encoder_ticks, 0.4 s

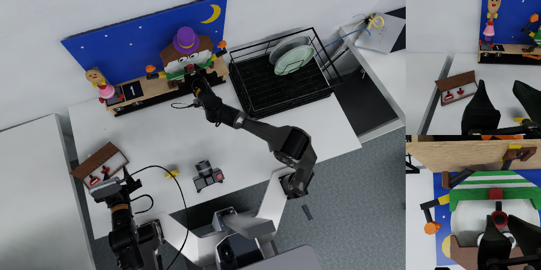R joints 40 109 -90 -75 34 -91, 497 -35 265, 93 6 -36, -5 100 4, 29. L joints 3 28 -32 0 35 1, 214 306 264, 89 4 -46, 4 -100 -2, 53. Camera 23 72 1080, 26 -8 -96, -32 -95 0
2501,3286,1027,1193,2440,1015,29,2079,2366,1688,2044,2446,2054,53

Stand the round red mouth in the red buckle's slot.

2490,3296,1015,1176,2429,1013,0,2079,2366,1688,2044,2446,2054,54
